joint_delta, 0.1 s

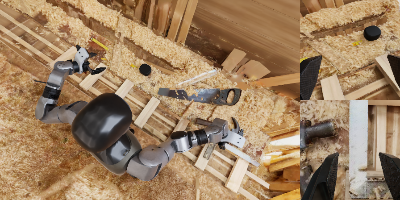R joints -56 -17 -55 40 26 41 -69, 306 -370 56, 0 -54 -84, -99 -14 9, 49. L joints 30 47 55 -25 -43 42 -47, 213 314 182, 83 -25 -50, -29 -96 0, 81. Camera 41 -133 952, 22 18 -96, 63 -77 0

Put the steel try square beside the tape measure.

R508495503525495478519501 L500500500500500500500501
